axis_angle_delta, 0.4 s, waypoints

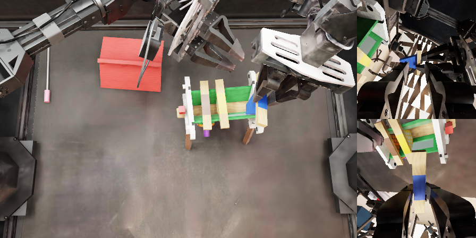R 129 -139 277, -23 34 -91, -24 -93 -29, 16. L 201 -95 266, -67 -73 -13, 23 -37 90, 22. Camera 4 -1 705, 20 1 -98, -1 -100 -1

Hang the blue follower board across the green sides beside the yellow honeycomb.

right position: 0.6 0.6 -1.0; rotation: -0.63 -0.56 0.55 8.2; gripper: 0.0
left position: -2.5 4.4 -0.4; rotation: 0.80 -0.23 0.56 12.7; gripper: 2.4
